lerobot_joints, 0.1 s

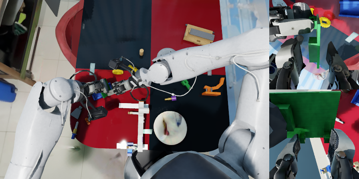R joints 39 -48 -59 -109 71 -15 5, 448 -53 243, 37 80 -48, 18 -57 -80, 47. L joints -14 -70 5 -71 142 -20 65, 478 -28 282, -5 -49 -87, 37 80 -47, 35. Camera 253 -33 994, 17 -14 -97, -64 -77 0
{"right_j1.pos": 38.5, "right_j2.pos": -47.8, "right_j3.pos": -58.5, "right_j4.pos": -109.5, "right_j5.pos": 70.6, "right_j6.pos": -14.7, "right_j7.pos": 4.6, "right_grip.pos": 39, "left_j1.pos": -14.3, "left_j2.pos": -70.4, "left_j3.pos": 5.4, "left_j4.pos": -70.6, "left_j5.pos": 142.0, "left_j6.pos": -19.9, "left_j7.pos": 64.7, "left_grip.pos": 29}

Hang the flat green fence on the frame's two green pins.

{"right_j1.pos": 38.5, "right_j2.pos": -47.8, "right_j3.pos": -58.5, "right_j4.pos": -109.5, "right_j5.pos": 70.6, "right_j6.pos": -14.7, "right_j7.pos": 4.6, "right_grip.pos": 1, "left_j1.pos": -14.3, "left_j2.pos": -70.4, "left_j3.pos": 5.4, "left_j4.pos": -70.6, "left_j5.pos": 142.0, "left_j6.pos": -19.9, "left_j7.pos": 64.7, "left_grip.pos": 25}
